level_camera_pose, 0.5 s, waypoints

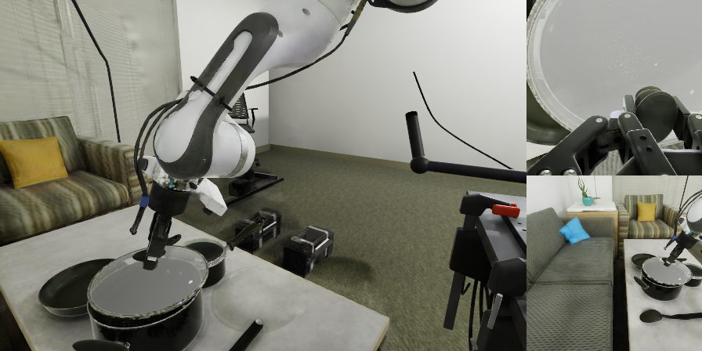R -231 335 524, -33 94 -8, 27 1 -96, 35. Camera 516, 0 29 96, 100 0 0
R442584381467594492527501404035

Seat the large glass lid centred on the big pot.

R439587381467594492525500403000
